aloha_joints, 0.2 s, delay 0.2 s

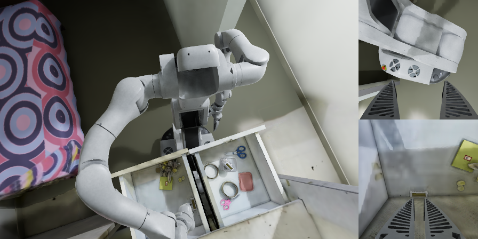R joints 24 -36 -124 -95 -130 32 -48, 278 -80 86, 1 25 -97, -99 -11 -4, 24. L joints 155 -4 -4 -111 72 -6 -22, -214 184 -268, 37 -15 -92, -90 -31 -31, 119. Base. Camera 20 -102 1055, -23 3 -97, 14 99 0
[2.697, -0.064, -0.065, -1.934, 1.261, -0.113, -0.377, 0.99, 0.426, -0.622, -2.161, -1.654, -2.269, 0.563, -0.843, 0.20, 0.000, 0.000, 0.000]

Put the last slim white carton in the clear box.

[2.697, -0.064, -0.065, -1.934, 1.261, -0.113, -0.377, 0.99, 0.385, -0.589, -2.163, -1.603, -2.269, 0.534, -0.845, 0.54, 0.000, 0.000, 0.000]
